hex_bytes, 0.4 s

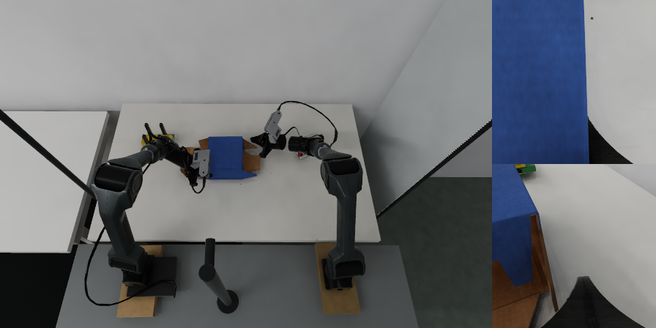R 35 962 632, -82 44 37, 41 0 91, 0. L -138 974 488, 56 83 -3, -2 -3 -100, 2. Camera 1014, 0 88 48, 100 0 0

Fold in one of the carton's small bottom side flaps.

78B7658097FC8067F9FFF7FC8007FE800800800FFF
